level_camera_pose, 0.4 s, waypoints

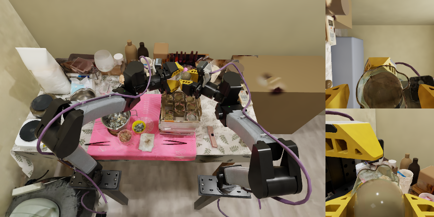R 86 548 504, -81 2 58, 58 1 81, 44. L 63 542 509, 94 2 34, 1 -100 1, 68. Camera 840, 0 84 55, 100 0 0
R521637376419502558558501581044 L516636377594502534501400501068

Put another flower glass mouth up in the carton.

R521637376418502558558501582000 L517636378594502534502400502068
